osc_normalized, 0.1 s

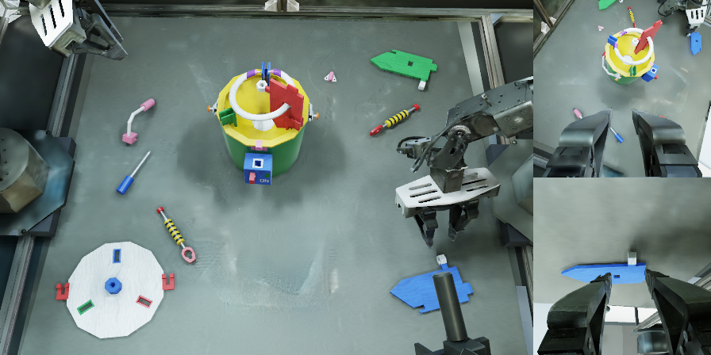R -95 -265 54, -40 -9 -91, 26 -97 -2, 33. L 73 216 313, 10 -56 -82, -91 -39 15, 23. Camera -374 3 836, 44 2 -90, 3 -100 -1

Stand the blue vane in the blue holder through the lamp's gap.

[-0.006, -0.006, -0.014, -0.002, 0.002, -0.006, 0.00, 0.001, 0.007, 0.005, -0.007, -0.009, -0.019, 0.25]
